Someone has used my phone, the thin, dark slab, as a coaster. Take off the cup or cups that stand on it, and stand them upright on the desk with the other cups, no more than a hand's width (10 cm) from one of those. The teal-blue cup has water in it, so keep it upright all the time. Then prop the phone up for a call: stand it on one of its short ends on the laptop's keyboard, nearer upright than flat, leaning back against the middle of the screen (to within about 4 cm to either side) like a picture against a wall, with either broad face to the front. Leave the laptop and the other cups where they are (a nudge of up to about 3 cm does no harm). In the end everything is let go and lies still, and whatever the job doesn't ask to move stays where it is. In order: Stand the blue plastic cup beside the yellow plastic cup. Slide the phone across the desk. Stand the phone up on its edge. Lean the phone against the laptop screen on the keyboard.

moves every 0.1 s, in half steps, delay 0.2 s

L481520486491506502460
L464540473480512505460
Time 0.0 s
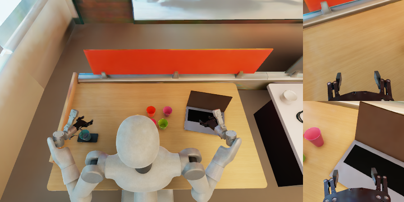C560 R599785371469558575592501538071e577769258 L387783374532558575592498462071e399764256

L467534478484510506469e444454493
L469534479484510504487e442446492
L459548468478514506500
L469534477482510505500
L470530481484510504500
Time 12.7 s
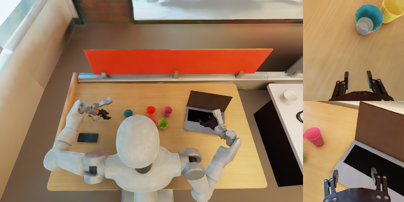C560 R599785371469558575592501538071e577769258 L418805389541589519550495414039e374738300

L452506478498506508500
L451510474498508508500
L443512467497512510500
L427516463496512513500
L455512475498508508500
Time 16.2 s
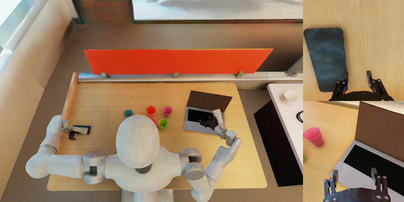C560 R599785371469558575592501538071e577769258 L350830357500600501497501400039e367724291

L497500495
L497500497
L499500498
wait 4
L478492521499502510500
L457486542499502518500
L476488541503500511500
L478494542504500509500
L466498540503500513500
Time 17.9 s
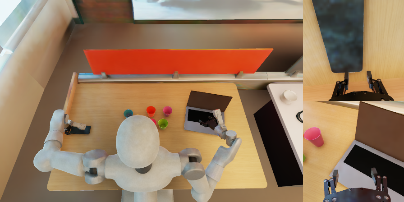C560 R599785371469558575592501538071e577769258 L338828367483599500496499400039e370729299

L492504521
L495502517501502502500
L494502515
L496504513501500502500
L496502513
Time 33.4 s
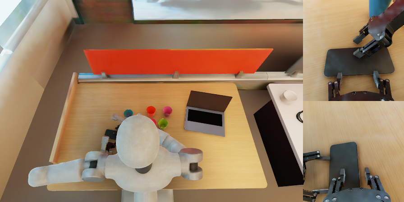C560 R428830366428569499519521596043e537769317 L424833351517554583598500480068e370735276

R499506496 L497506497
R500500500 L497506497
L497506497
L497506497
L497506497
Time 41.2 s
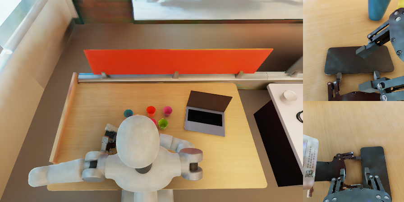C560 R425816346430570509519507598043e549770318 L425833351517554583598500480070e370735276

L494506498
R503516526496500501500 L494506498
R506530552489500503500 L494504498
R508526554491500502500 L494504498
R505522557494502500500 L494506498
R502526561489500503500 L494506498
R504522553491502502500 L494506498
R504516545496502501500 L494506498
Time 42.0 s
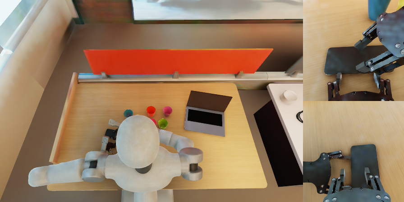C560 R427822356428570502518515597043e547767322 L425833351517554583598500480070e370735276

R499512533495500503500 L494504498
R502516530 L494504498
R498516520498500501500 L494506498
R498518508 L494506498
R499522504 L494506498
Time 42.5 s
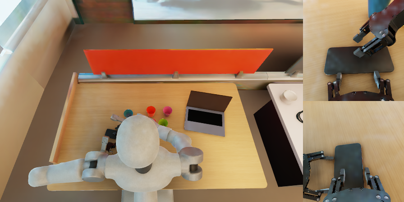C560 R428828365428569500519520596043e544764326 L425833351517554583598500480070e370735276

R496516493 L494506498
R494510484 L494504498
R493504479 L494504498
R496502478e506500502 L494506498
R499502483e505496504 L494506498
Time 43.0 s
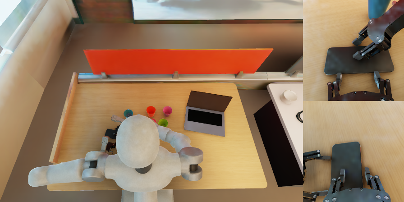C560 R427831364427569500519520596043e543764326 L425833351517554583598500480070e370735276

R501504490 L494506498
R499502487 L494506498
R498502485 L494504498
R497502482 L494506498
R496500478 L494506498
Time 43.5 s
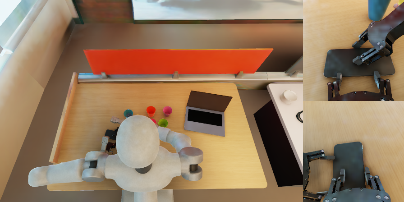C560 R427831362427569501519519596043e544764325 L425833351517554583598500480070e370735276

R496500476 L494506498
R496500478 L494506498
R495502480 L494506498
R495502480496498501500 L494506498
R493500479496498501500 L494506498
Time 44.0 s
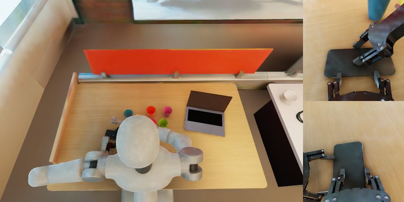C560 R427831362428569502520518596044e544765325 L425833351517554582598500480070e370735276

R493500479494496500500 L494506498
R495500480494496500500 L494504498
R495500480496496501500 L494506498
R493500479 L494506498
R493500479 L492504500
R492496475494496500500 L492506500
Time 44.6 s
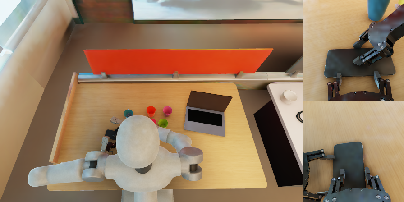C560 R427831362428569502520519596044e544765325 L425833351517554582598500480070e370735276

R490490470493496502500 L494506498
R490484468491496504500 L492506498
R490478468489496503500 L492506500
R489474466489496503500 L492506500
R487472465488496505500 L492506500
R485470463486494506500 L492506500
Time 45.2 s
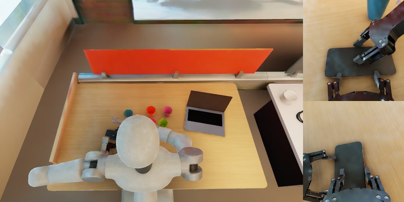C560 R428829361428570501521520596045e545764325 L425833350518554582598499479070e370735276

R486470461486494506500 L491506502
R487468457486494504500 L491504502
R488468455484494504500 L491504502
R486472453484494506500 L491504502
R489474451484494506500 L491502502
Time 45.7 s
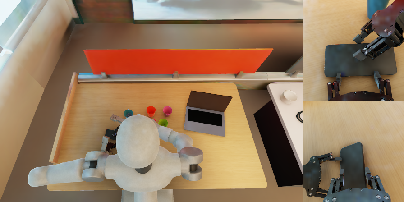C560 R428823360427569498522526594045e546764325 L425833350518554582598499479070e370735276

R491480450489494503500e508498502 L492502500
R493486450494494500500e508500500 L492502500
R496494455498494499500 L492500498
R497496458 L492500498
R499502460505498495500 L493500496
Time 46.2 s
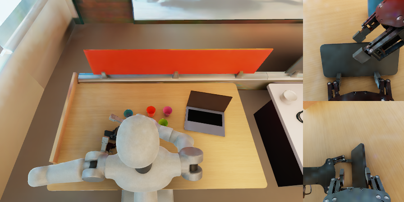C560 R426816355425566494520531593045e548764325 L425833350517554582598500480070e370734276

R500506463514498494500 L495498496
R500506463518496495500 L493498494
R501508467516498494500 L493500494
R501510475507498496500 L495500496
R502510478505498495500 L495498496
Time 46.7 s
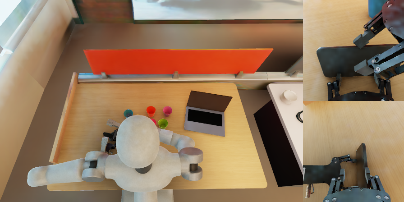C560 R425814349427568501519519596044e549766323 L424833349517555582598500480070e370734276

R502510480507498496500 L495498496
R502510478507498496500e504500501 L495500495
R502510484e505496505 L497500497
R504510487505498497500 L497498497
R504510487507500496500 L495498496
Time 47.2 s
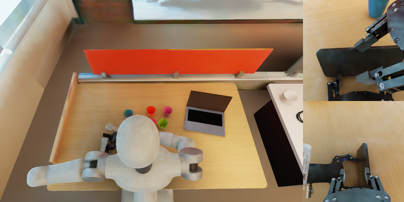C560 R424814345428569507519511598044e550767321 L424833348517555582598500480070e369733276

R502510484507500496500 L495498495
R502508486 L497500495
R501508490
R502508492
R502508492
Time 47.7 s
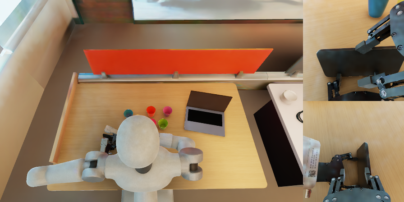C560 R424814344429570511520505598044e550768321 L423832347516555582598500480070e369733275

R502508494
R502508494
R502508494
R502508494
R504508495
R504508495
R501506488492500500500 L497498495
R500504479487500501500 L496498491
R500504477485500500500 L497498487
R500504479485498502500 L498496485
R497496495491500502500 L499498489
R498496499496502501500 L501498490
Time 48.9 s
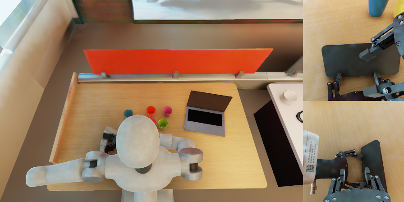C560 R424815339429570504519513597043e550768319 L423832345516555582598500480070e369732275

R496494499495502503500 L501496490
R495494496e502494509 L499498489
R496494501e503492513 L498498493
R500496506 L500498494
R499496504499500502500 L500498492
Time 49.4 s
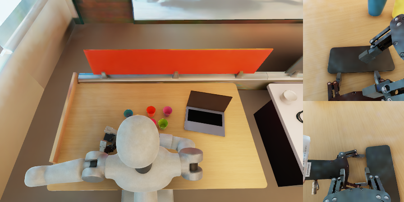C560 R424815337428570501519518596043e550768320 L422831343516555582598500480070e369731275

R498496501 L499498489
R497496503 L498498491
R499496504
R499496504
hold
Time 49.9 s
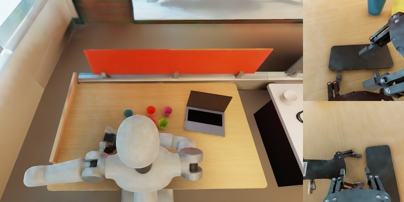C560 R424815337428569501519519597043e550768320 L422831341516555582598500480070e368730275

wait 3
R501504513490514499463
R502508521482528499463
R502514521478532498475
R501514517478530498494
R501512519478532498500
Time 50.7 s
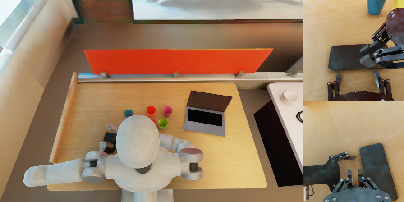C560 R424815341428570505531526592008e549770316 L422831341516555582598500480070e368730275

R501512517477532500500
R500514516477532500500e482510474
R501514517477532500500e481506484
R502512523482530499500
R500512523480530498500
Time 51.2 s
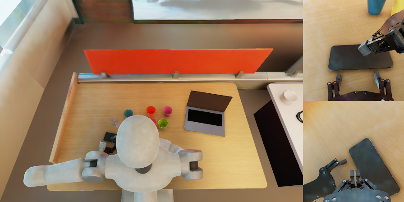C560 R425818347432572511555542572003e543775307 L422831341516555582598500480070e368729275

R499512518478532498500 L499504502485498502500
R499510518477532500500e476500489 L497506503469500506500
R499510518477532500500e482498499 L499498512467502505500
R505512526482530497500 L498496514469500506500
R499508525482530499500 L499496512469500508500
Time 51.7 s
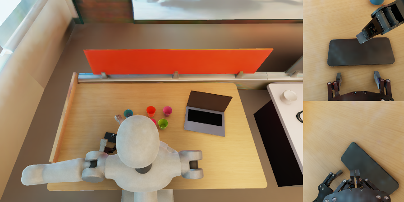C560 R426821354436575516573552544003e537776302 L421833340514567572598500481070e367726276

R498510520479530500500 L498496514469502506500
R498510520479532500500e495488532 L498496514467502505500
R503512526480532497500e502484544 L498496514467502507500
R508516529483528495500 L498498516469502508500
R507516529482528497500 L498498516469500506500
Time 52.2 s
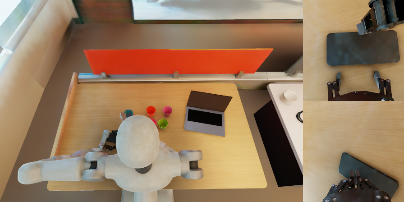C560 R426824360442579519581557510003e533774304 L420834340509588547598500480070e366720280

R501520519484526498500e499482541 L500498516469500506500
R501524517488522497500e501480542 L498498516469500506500
R505526512495512496500 L499500518469500506500
R505528505 L499500518467500505500
R501528496 L504500524482500503500
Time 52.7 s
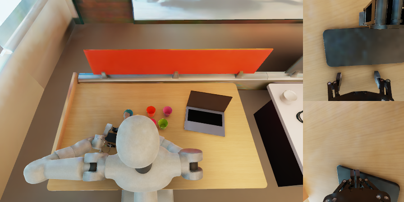C560 R427829365448583520581555483003e532770313 L419835339503599516598500479070e367727284

R498526493e503494513 L507500529e510526509
R496518491e505492518 L504500514
R504508501 L506500510
R506504502 L505500512
R504504501 L505500512
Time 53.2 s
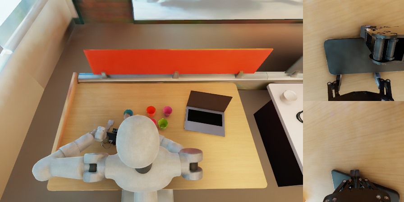C560 R427834364448583520581555482003e533769316 L419835343500600505598501479070e370735288

R502504499e506492516 L504498514
R502504499e507490521 L504498514
R504504501 L504498514
L504498516
R501502496 L505498518
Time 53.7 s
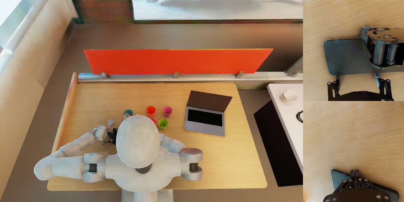C560 R427834365448583521582555483002e534768318 L419835344500600504598501479070e371736289

R499502496 L503498518
R500502494e505490518 L504498516e499496510
R498502493e506490516 L503498513e498494508
R498502493 L503498513
R498502493 L503498513
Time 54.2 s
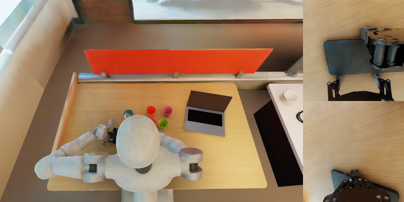C560 R428834366449583521582555482002e534767319 L420835345500600503598501478070e371736290

R498502493 L503498513
R498502493 L503498513
R498502493 L503498513
R498502493 L503498513
R498502493 L505494520516498496500
R498502493 L505488526527498493500
R500502494 L500500500500500500500
R498502491 L500500500500500500500
R499502496498500499505 L499508496507500498500
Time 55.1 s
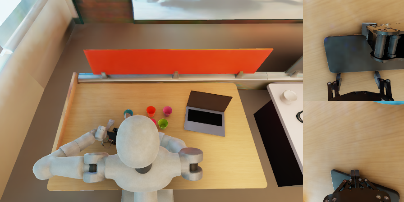C560 R428834365449583521582555482001e535767320 L419835344500600503598501478070e370734289

R501502498498500499505 L499506489
R501502498498500499505 L501506490
R501502498500500500505 L501506490
R501502498500500500505 L500506492
R501502498500500500505 L501504496
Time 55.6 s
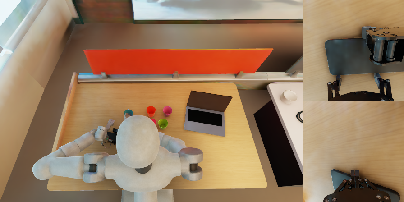C560 R427834365449583521582555482001e535767320 L419835345500600506598501478070e370734289

R501502498500500500505 L502502501
R501502498500500500505 L503502505
R501502498500500500505 L504500509
R501502498500500500505 L503500511
R501502498500500500505 L504498514
R501502498500500500505 L505498518
R501502498498500499505 L505498518
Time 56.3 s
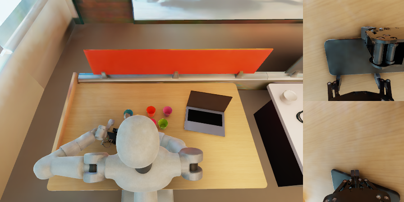C560 R427834365448583521582555482001e535767320 L419835345500600504597501477070e371735290

R501502496 L506498516
R501502496498500499505 L506498516
R500502494 L504498514
R500502494 L504498514
R500502494 L504498514
R500502494500500500505 L504498514
R500502494 L504498514
R500502494498498499505 L504498514
R500502494 L504498514
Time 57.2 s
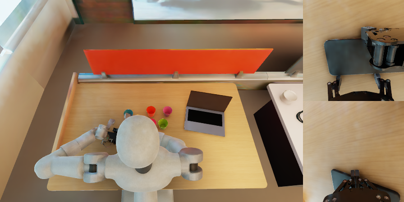C560 R427834365449583521582555482001e535767320 L419835345500600503597501477070e371736291

R500502494 L504498514
R500502494498500499505 L504498514
R500502494 L504498514
R500502494 L506494516502496499500
R500502494 L507490519503494497500
R500502494 L506488524505496497500
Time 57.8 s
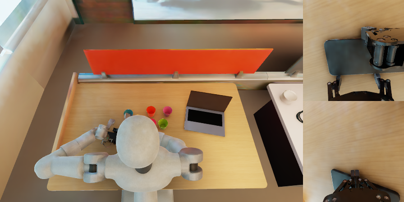C560 R427834365449583521582555482001e535767320 L419835345500600503597501477070e371736291

R500502494 L504488530507496498500
R500502494 L504484530509498498500
R500502494 L506480531511498497500
R498502493 L504480530513498497500
R496502491 L502480530515498498500
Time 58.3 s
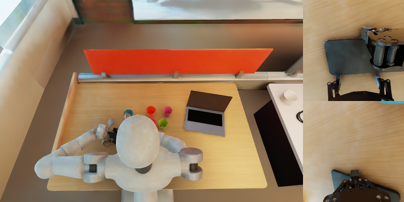C560 R428834366449583521582555482001e535767320 L420834345501600503598500479070e371736290

R497502489 L501482527518498497500
R495502488 L501482525520498495500
R496502486 L501482525522498496500
R496502486 L501482525524498496500
R496502486 L499484525526498495500
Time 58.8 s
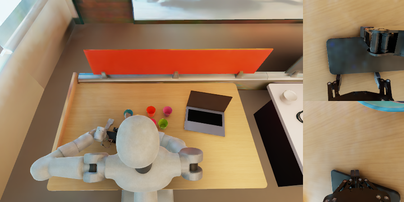C560 R428834367449583522582555482001e535767320 L420832346503599512598499478070e369731288

R496502486 L500486523526498495500
R496502486 L500486523526498495500
R496502486 L500486523528498495500
R494502486 L500486521528498495500
R494502484 L500486521529498493500
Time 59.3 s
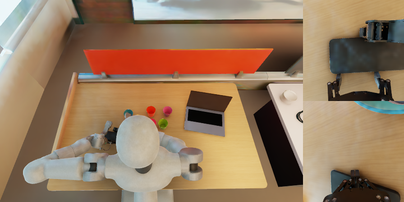C560 R428834367449583522582555482001e535767320 L421831347507595530598499479070e367724283

R494502484 L498486520529498493500
R494502484 L498486520528500495500
R494502484 L499486518528500495500
R494502484 L501486519529498493500
R494502484 L500488516529498493500
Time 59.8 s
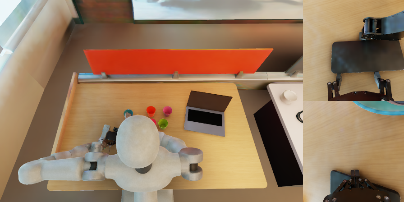C560 R428834367449583522582555482001e535767320 L421830347511586550598500479070e366720280

R494502484 L500490515528500495500
R499502496 L500506492520500495500
R500502500500500500505 L501504496520500495500
R500502500500500500505 L501504496520500495500
L501504496520498495500
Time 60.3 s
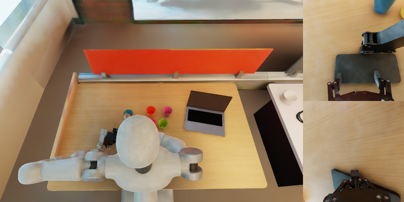C560 R427834365449583520582555482001e535767320 L421827351515570570598500479070e366721279

R502502501500500500505 L499504498520498495500
R502502501500500500505 L501502498522500494500
R502502501500500500505 L499502498522500496500
L499504496518500497500
L501502498518500497500
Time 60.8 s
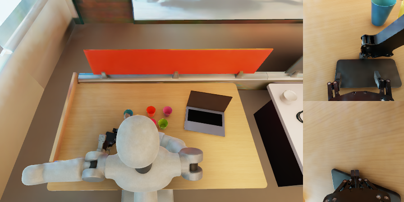C560 R427834365448583520582555482001e535767320 L421826351518553583598500479070e367727277

L500500500518498497500
L501500498514498496500
L500498500514500496500
R502502501501500498505 L499498502511500497500
L499498502509500498500
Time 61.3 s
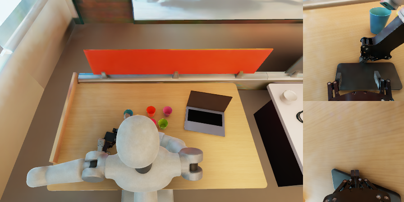C560 R427834365448583520582555482001e535767320 L421825351519539590598500479070e369733275

L501496502506500500500
L501496502504498499500
L501496502
hold
hold
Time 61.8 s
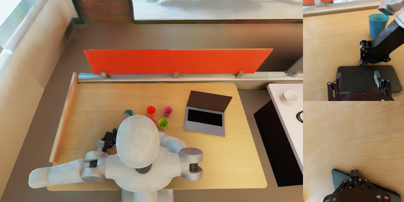C560 R427834364448583520582555483001e534767320 L421824351519533592598500479070e370735274

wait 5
L499504496485500502500
L498508491469500506500
R504502501500502500505 L499504489467502507500
R504502501500502500505 L501502490467502507500
L501504488467502507500
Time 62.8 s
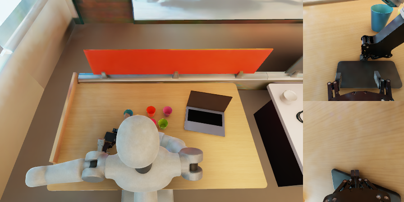C560 R427834364448583520582555483001e534767320 L420826350517546587598500481070e369731275

L500500492467502507500
L500502492467502507500
L500500494467502505500
L500500494467500505500
L499500496469500508500
